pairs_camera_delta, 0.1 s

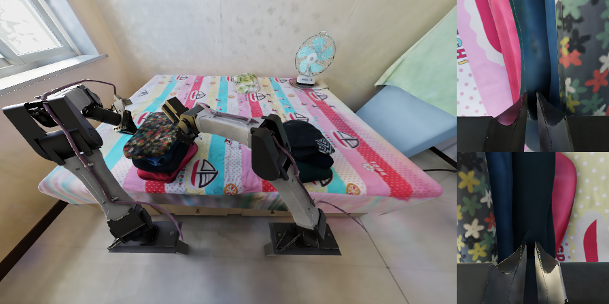R -206 -53 609, -29 1 96, 85 47 25, 9. L -458 -96 647, 42 15 90, 91 -9 -41, 10. Camera 567, 0 -67 -75

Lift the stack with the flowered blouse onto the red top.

R: position x=+2 y=+17 z=+8 rotation rx=-1.0 ry=+1.6 rz=-1.5 grip=-9 | L: position x=+4 y=+14 z=+9 rotation rx=-2.5 ry=+1.4 rz=-1.3 grip=-10
